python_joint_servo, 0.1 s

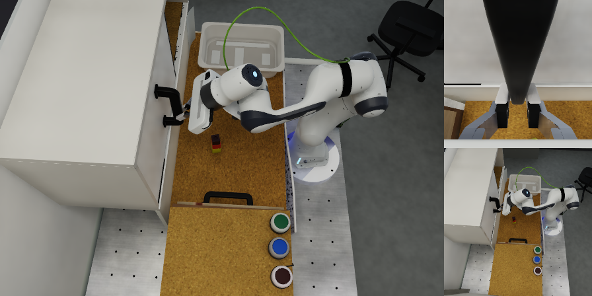R joints -11 -30 25 -122 1 138 61, 524 163 386, 70 -1 -71, 0 -100 1, 19. Camera 363 758 1357, 1 -44 -90, -100 -5 1
arm.servo_j([-0.185, -0.531, 0.437, -2.138, 0.018, 2.411, 1.064])
arm.gripper.move(0.019)

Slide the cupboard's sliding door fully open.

arm.gripper.move(0.000)
